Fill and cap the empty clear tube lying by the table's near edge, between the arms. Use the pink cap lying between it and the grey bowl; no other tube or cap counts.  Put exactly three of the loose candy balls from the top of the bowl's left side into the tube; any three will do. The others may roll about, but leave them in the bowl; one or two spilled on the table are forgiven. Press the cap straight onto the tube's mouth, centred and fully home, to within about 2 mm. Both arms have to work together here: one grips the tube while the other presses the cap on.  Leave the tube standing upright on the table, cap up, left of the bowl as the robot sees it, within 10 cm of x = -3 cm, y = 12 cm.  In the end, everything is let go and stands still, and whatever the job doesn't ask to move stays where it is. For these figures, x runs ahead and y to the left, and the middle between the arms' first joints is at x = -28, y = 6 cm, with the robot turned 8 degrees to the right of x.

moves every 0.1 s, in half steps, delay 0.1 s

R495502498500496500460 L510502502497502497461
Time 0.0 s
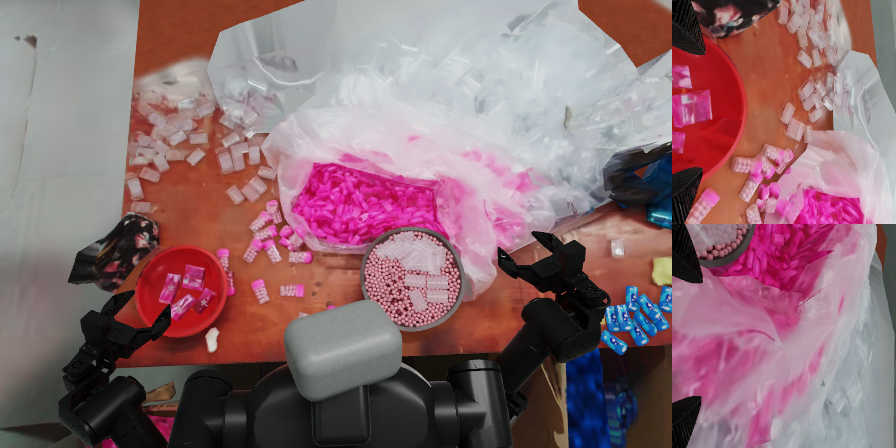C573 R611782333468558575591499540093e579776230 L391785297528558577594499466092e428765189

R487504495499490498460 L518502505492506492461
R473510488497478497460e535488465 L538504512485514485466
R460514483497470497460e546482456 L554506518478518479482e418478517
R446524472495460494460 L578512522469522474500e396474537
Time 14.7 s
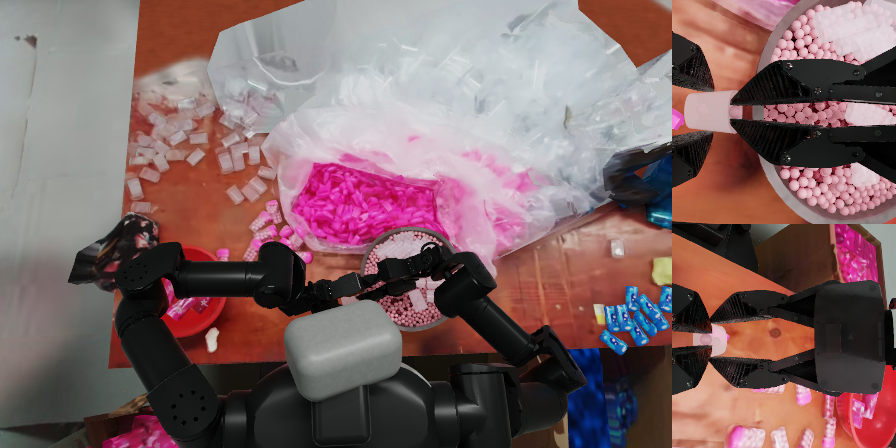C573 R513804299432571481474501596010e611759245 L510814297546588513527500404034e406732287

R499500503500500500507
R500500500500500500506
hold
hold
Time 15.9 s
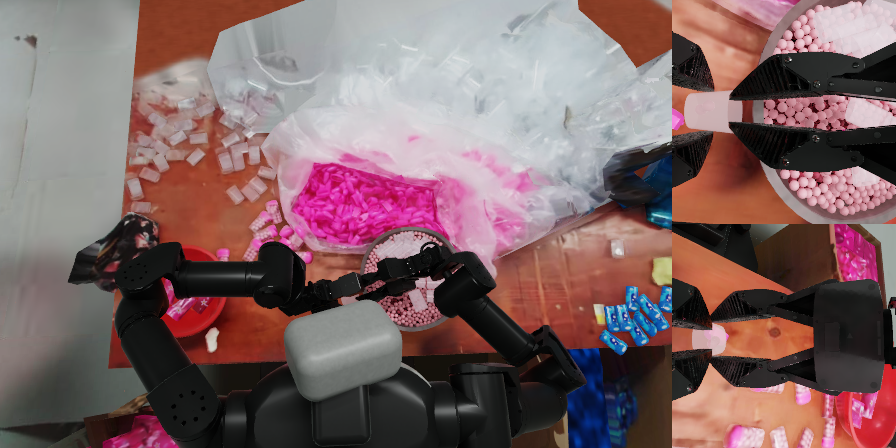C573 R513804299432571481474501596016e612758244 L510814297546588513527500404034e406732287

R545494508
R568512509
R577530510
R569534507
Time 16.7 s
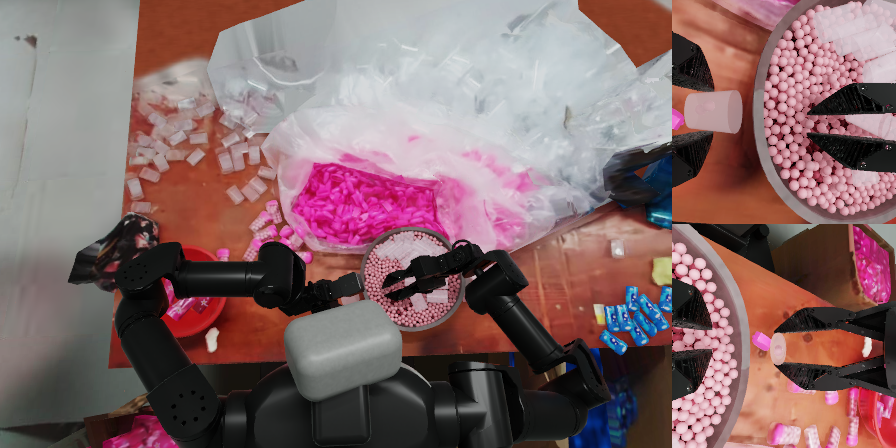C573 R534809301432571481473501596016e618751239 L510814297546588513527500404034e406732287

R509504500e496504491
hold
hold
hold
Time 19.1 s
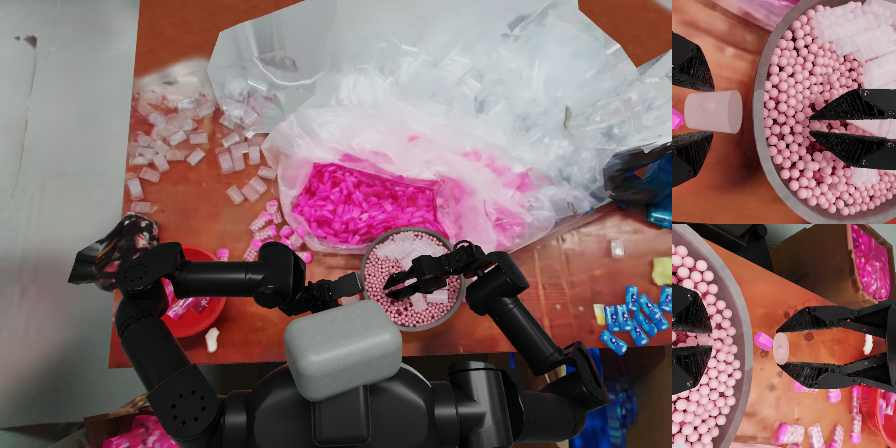C573 R530804301432571481475501597010e617753239 L510814297546588513527500404034e406732287

R412474493
R416494487
R437502491e463534516
R463510495e472524506
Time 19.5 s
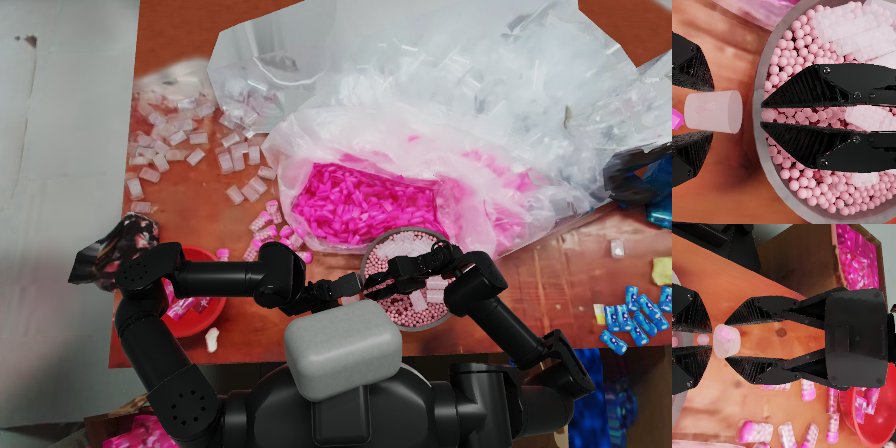C573 R516803300432571482475500597010e612757243 L510814297546588513527500404034e406732287

R473512494
R488508499
R496502500
R499498503500500500514
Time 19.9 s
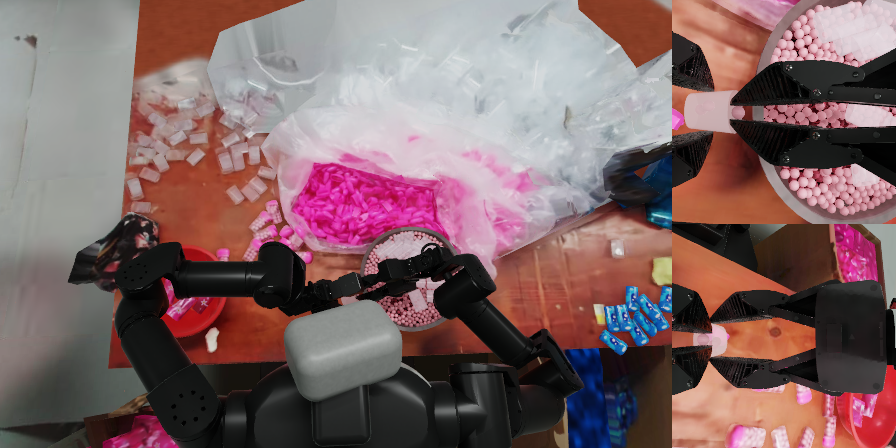C573 R513804298432571482474501597010e609760243 L510814297546588513527500404034e406732287

R499498503500500500507
hold
hold
hold
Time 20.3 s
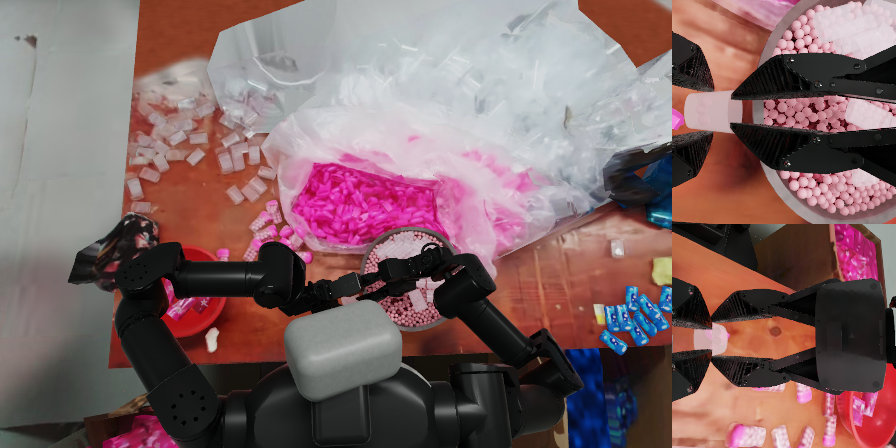C573 R513804299432571482475500597017e609760243 L510814297546588513527500404034e406732287

hold
hold
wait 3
R500490500493502499500 L492508497
R500480500488504499500 L482514495501500497490
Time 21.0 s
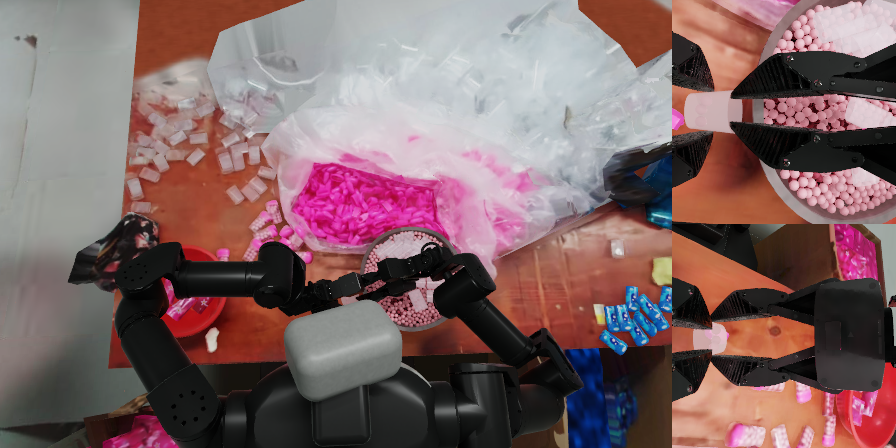C573 R513803298432571480476505597017e608761246 L509814298546588514527501404034e400732283

R491464500475510498500 L456514489503502483490
R485454496462516497500 L434510484506504469490
R468448497452524495536 L408510475506504460490
R460450494442528493536 L399510470506504456490
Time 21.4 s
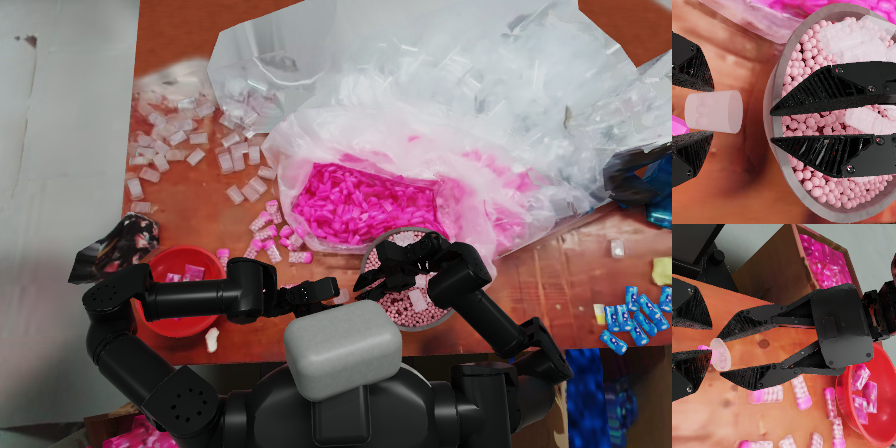C573 R511797297431566470489532594024e603762253 L501814298566574517522502403034e388729268

R450456491439532492528 L397516471504502461490
R449470494440536487511 L404520477502500466490
R445466500449534494500 L421518485502502471490
R476492500469524485500e552418582 L452520491501500487490
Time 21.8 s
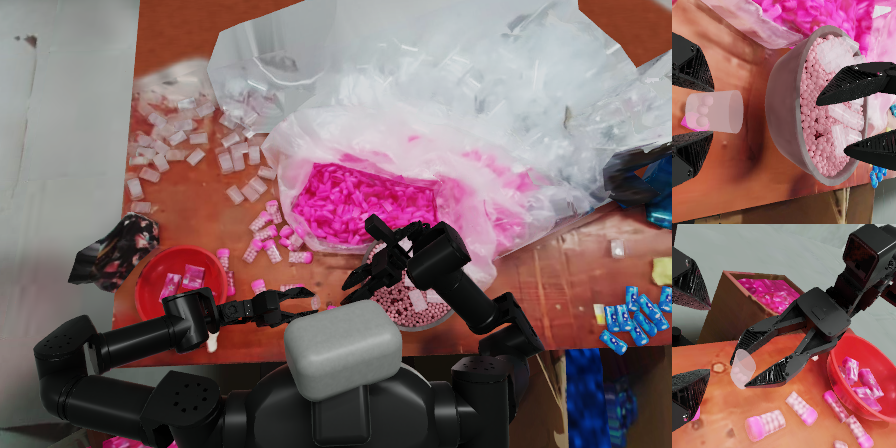C573 R501791294427555459508566574052e594763265 L484814293585551517519501402034e375725247

R479488498455536476500e544422579 L460516494501500488490e500512480
R473486494442550467500e543420573 L466502493503502481490e502516484
R467482490428562462500e551414565 L456512495502500484490
R471484498423574449500e557412555 L470510496502500490490
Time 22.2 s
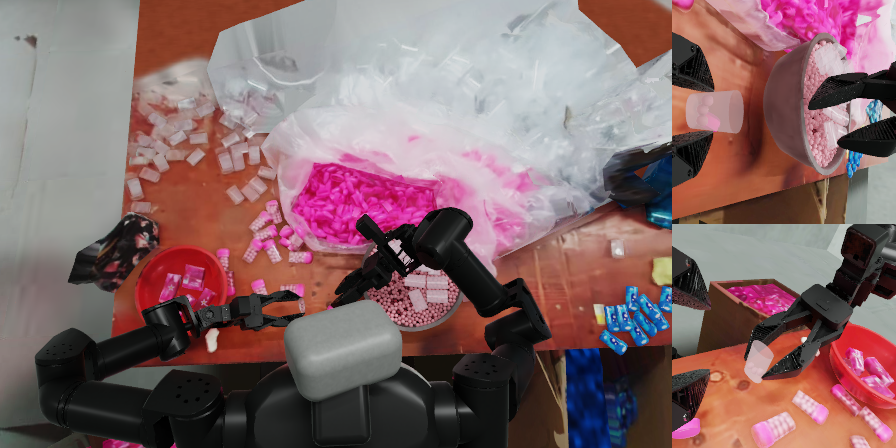C573 R496795292427554458518574565052e597757272 L477814292590540517518501402034e375726244

R478494510415586437500e558418542 L481510497500500496490
R495520522412596421500e555430526 L494506496
R513550529410602406500e548446514 L498504496
R535586524411600393500e536462506 L501502497
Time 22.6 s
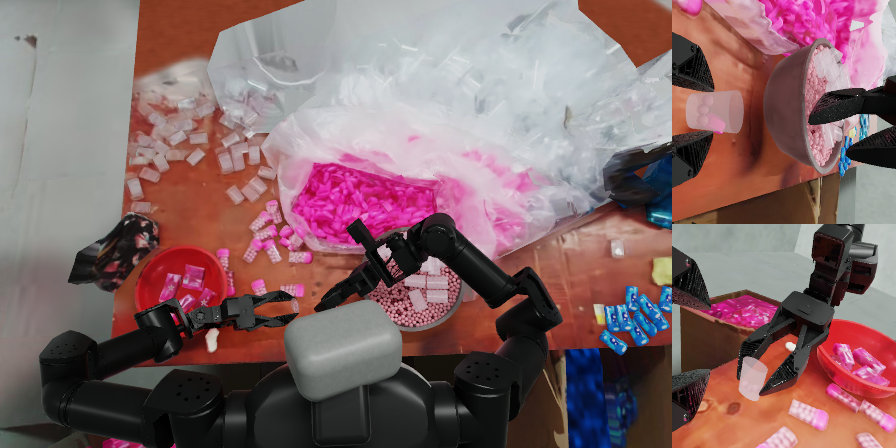C573 R486792293422556471543581539052e601751276 L475815292591538517518501402034e376728244

R556618508414592385500e519480503
R571642484426576382500e495500504
R571644464442558390500
R556624458465538406500
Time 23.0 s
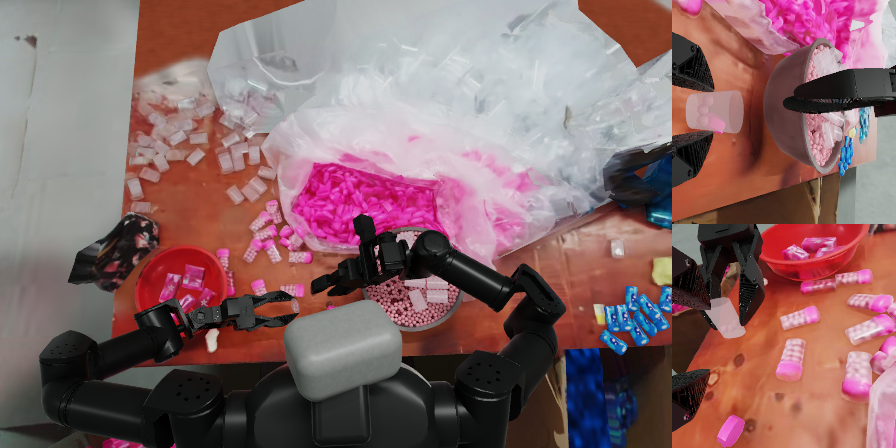C573 R495815296458587475590539484052e598752277 L475815292591538517518501402034e376728244

R526594471484522430500
R512568492496512451500
R513558501500508461500e447496539
R512540501501506473500e467482539
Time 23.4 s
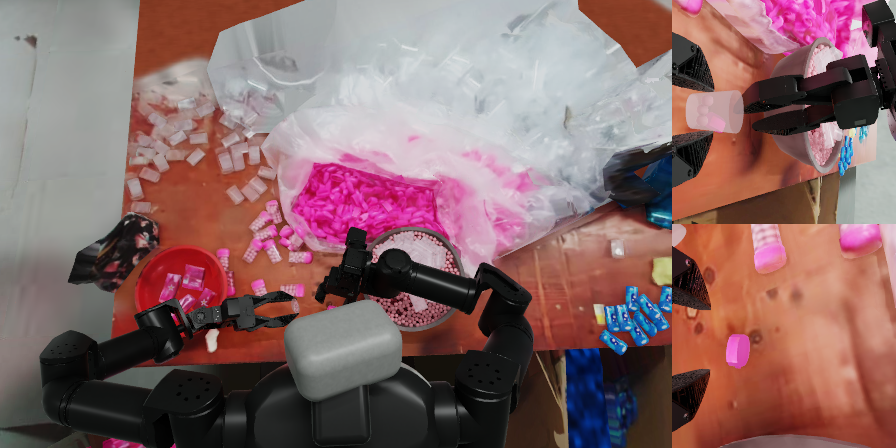C573 R498828294486596474596507473052e589755281 L475815292591538517518500402034e376728244

R510524502501502482500
R506512504500502491500
R501504502
Re502492505
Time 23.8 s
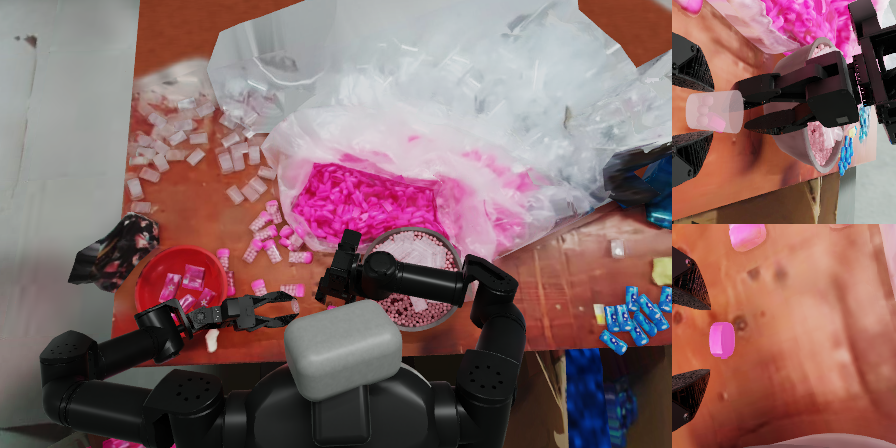C573 R499831294493596475596500472052e585754285 L475815292591538517518500402034e376728244

Re502492505
hold
hold
hold
